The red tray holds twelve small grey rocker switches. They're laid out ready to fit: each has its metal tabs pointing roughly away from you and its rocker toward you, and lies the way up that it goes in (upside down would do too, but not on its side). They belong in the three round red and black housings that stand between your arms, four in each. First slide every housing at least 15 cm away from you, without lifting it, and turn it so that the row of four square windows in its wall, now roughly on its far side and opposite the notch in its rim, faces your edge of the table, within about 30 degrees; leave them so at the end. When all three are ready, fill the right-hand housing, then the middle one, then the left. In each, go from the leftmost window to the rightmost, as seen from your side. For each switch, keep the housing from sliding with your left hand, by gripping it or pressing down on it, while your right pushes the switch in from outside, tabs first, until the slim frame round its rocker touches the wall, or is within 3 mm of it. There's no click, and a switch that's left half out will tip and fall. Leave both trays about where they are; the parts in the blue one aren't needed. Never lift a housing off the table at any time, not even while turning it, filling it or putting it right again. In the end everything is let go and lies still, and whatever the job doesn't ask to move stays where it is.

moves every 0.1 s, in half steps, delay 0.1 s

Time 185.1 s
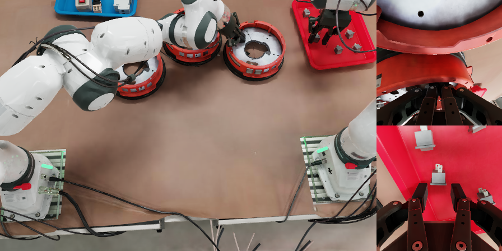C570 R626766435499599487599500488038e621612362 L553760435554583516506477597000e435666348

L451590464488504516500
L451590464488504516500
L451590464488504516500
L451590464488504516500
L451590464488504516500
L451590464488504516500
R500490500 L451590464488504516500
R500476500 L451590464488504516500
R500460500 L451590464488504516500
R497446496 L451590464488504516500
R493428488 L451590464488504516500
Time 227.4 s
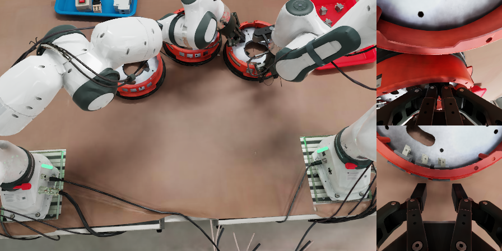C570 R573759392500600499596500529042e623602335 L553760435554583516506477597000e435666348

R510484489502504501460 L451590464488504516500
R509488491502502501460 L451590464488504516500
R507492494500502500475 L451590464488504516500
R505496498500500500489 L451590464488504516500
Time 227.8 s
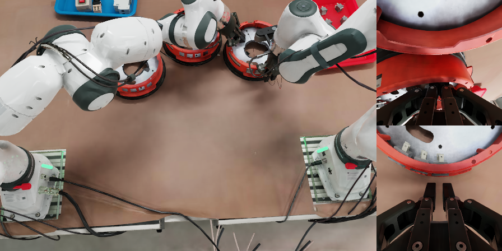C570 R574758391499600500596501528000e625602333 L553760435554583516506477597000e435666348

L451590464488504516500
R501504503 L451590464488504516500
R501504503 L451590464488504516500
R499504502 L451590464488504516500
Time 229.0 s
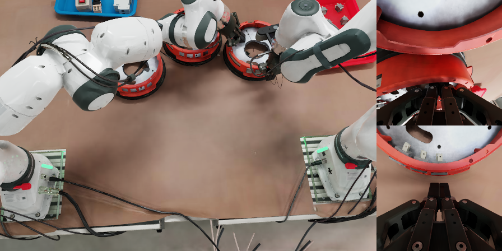C570 R574756392499600501596501527000e626602332 L553760435554583516506477597000e435666348

R495510520 L451590464488504516500
R496510518 L451590464488504516500
R496510518 L451590464488504516500
R496510518 L451590464488504516500
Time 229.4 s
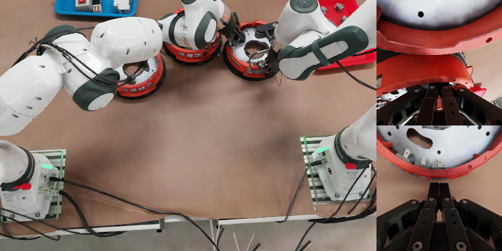C570 R573756394499600501596501527000e625602333 L553760435554583516506477597000e435666348

R496510514 L451590464488504516500
R497510512 L451590464488504516500
R498510508 L451590464488504516500
R498510508 L451590464488504516500
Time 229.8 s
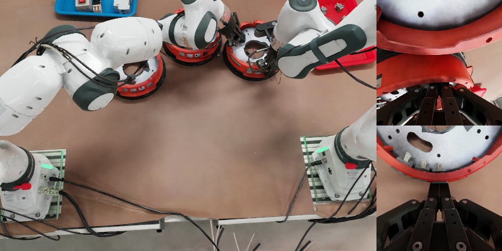C570 R573756395499600501596500527000e625602334 L553760435554583516506477597000e435666348

R499510506 L451590464488504516500
R497510507 L451590464488504516500
R497510505 L451590464488504516500
R496508505 L451590464488504516500
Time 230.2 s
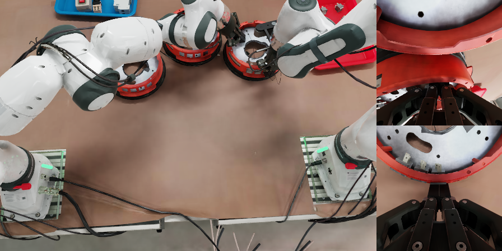C570 R573757395500600501596500528000e624602334 L553760435554583516506477597000e435666348

R496504503 L451590464488504516500
R495500502 L451590464488504516500
R494498504 L451590464488504516500
R494498504 L451590464488504516500
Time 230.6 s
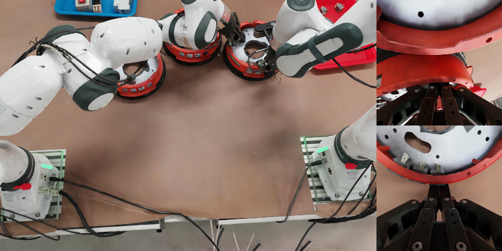C570 R574758395501600500596500529000e623602335 L553760435554583516506477597000e435666348

R497496492 L451590464488504516500
R500494480 L451590464488504516500
R503474475500502500514 L451590464488504516500
R504452469500502500509 L451590464488504516500
R505410465500502500527 L451590464488504516500
R504370462501502503515 L451590464488504516500
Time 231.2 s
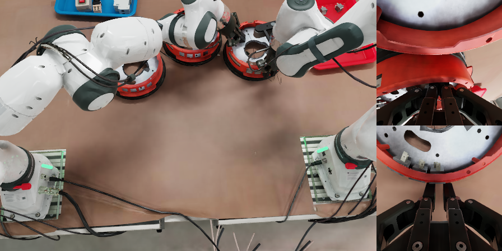C570 R574756394502600498596499529010e626602332 L553760435554583516506477597000e435666348

R505360465503504504527 L451590464488504516500
R507366466505504504515 L451590464488504516500
R509408467505504503510 L451590464488504516500
R509448471504504502500 L451590464488504516500
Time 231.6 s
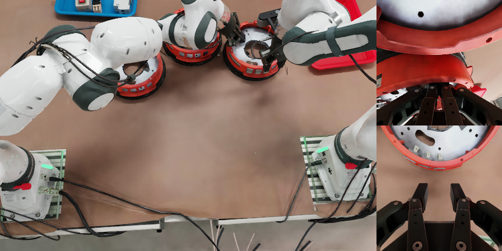C570 R573738393500600499596500529038e636601322 L553760435554583516506477597000e435666348

R510480474 L451590464488504516500
R511496476 L451590464488504516500
R511500476 L451590464488504516500
R511500476 L451590464488504516500
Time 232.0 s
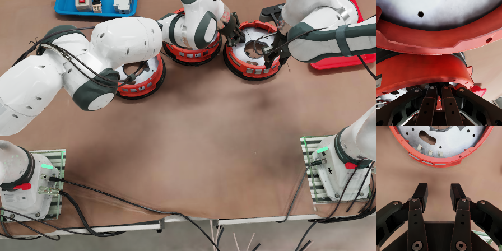C570 R573736392500600499596500529038e640602317 L553760435554583516506477597000e435666348

R509498480 L451590464488504516500
R507494486 L451590464488504516500
R506490492 L451590464488504516500
R504490497 L451590464488504516500
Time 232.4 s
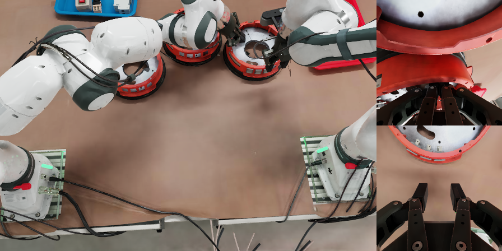C570 R574736389500600499596500527038e641602316 L553760435554583516506477597000e435666348

R502494501 L451590464488504516500
L451590464488504516500
R501502503 L451590464488504516500
R502504505 L451590464488504516500
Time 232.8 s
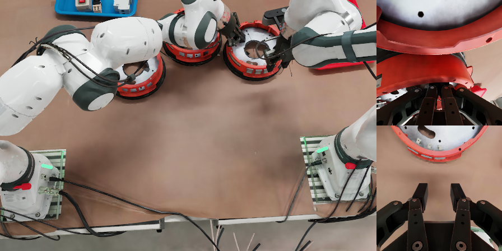C570 R574735389499600500596501527038e643603314 L553760435554583516506477597000e435666348

R502504505 L451590464488504516500
R500504504 L451590464488504516500
R500504504 L451590464488504516500
R500504504 L451590464488504516500
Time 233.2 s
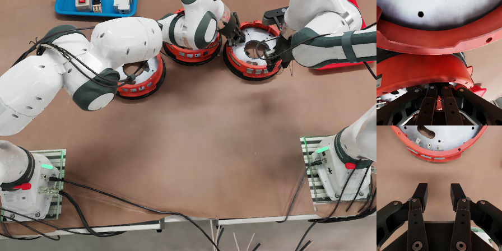C570 R575735389500600500596500528038e643603314 L553760435554583516506477597000e435666348

R500504504 L451590464488504516500
R499504502 L451590464488504516500
R499504502 L451590464488504516500
R499504502 L451590464488504516500
R499504502 L451590464488504516500
R498504504 L451590464488504516500
R498502504 L451590464488504516500
R497500505 L451590464488504516500
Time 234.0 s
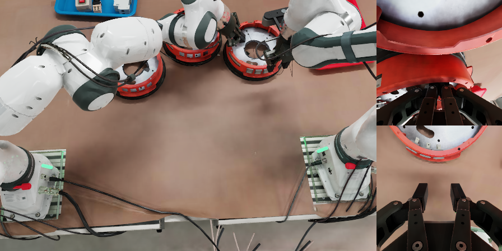C570 R575736389500600499596500528038e643602315 L553760435554583516506477597000e435666348

R497498505 L451590464488504516500
R497498505 L451590464488504516500
R497498505 L451590464488504516500
L451590464488504516500
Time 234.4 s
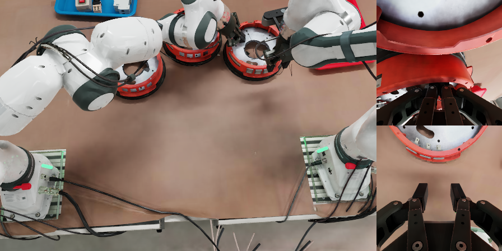C570 R575735389500600500596500528038e642602315 L553760435554583516506477597000e435666348

L451590464488504516500
L451590464488504516500
L451590464488504516500
R501500507e496500503 L451590464488504516500
R500498529497502501500e483496518 L451590464488504516500
R503498563495502502500e463492542 L451590464488504516500
R511500604490504502500e438492570 L451590464488504516500
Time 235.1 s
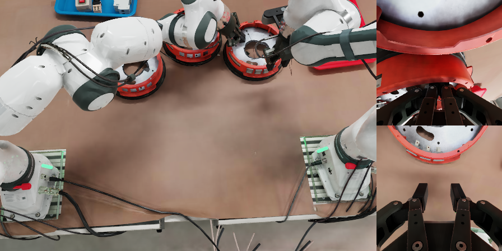C570 R575735392500600500597500526038e640602318 L553760435554583516506477597000e435666348

R522508645486506502500e416494604 L451590464488504516500
R538520677484508501500e400502634 L451590464488504516500
R556536696481510502500e392516659 L451590464488504516500
R578550707479508501500e393532675 L451590464488504516500
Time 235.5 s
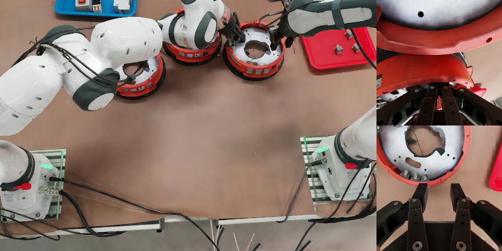C570 R582735417499600497598501522038e631602331 L553760435554583516506477597000e435666348

R599564708482508500500e403550684 L451590464488504516500
R617572703485506499500e419568683 L451590464488504516500
R625576685487504500500e437580672 L451590464488504516500
R624574660488502501500e455584653 L451590464488504516500
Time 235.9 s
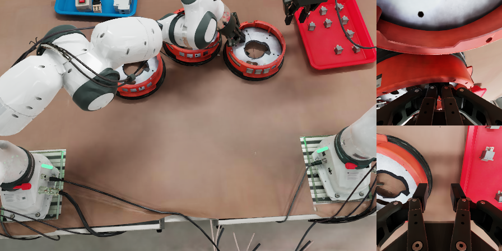C570 R603745448502600492599499517038e620609355 L553760435554583516506477597000e435666348

R610564629490500502500e470582630 L451590464488504516500
R584550599492498503500e480570599 L451590464488504516500
R545530563494498504500e489550566 L451590464488504516500
R506510534495498506500e494528532 L451590464488504516500
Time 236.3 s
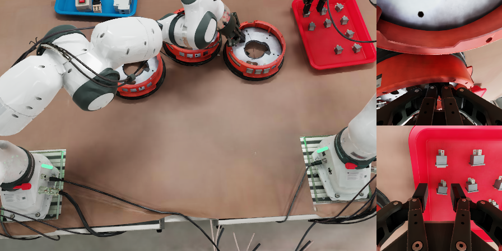C570 R624755465507599488599495516038e616619372 L553760435554583516506477597000e435666348

R479496512496498509500 L451590464488504516500
R469488501497498512500 L451590464488504516500
R467486495499498513500 L451590464488504516500
R468486492499498513500 L451590464488504516500
